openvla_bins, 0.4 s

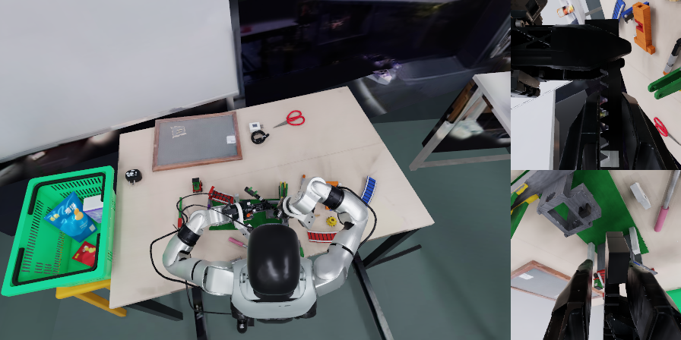R 74 135 979, -36 27 89, -50 75 -43, 26. L 41 117 971, 91 -12 39, -35 27 90, 15. Camera 1095, -2 -51 -86

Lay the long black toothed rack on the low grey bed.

127 129 129 128 128 128 79 128 128 128 128 128 128 0
